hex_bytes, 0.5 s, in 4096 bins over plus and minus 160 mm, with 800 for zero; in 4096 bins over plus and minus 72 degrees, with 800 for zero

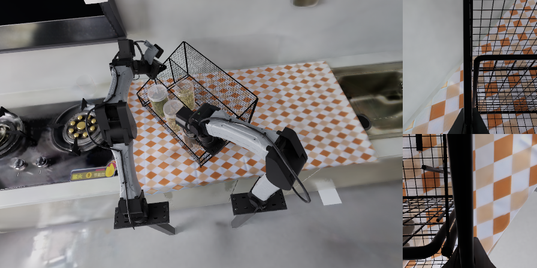R 28 753 352, 18 97 14, 66 -1 -75, 5. L -186 707 730, 64 53 55, 66 -3 -75, 4. Camera 891, -2 88 48, 100 2 0

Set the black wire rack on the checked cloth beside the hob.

B0D6598788A381A5DCFFF75E67C3BA9C180C70FFFF
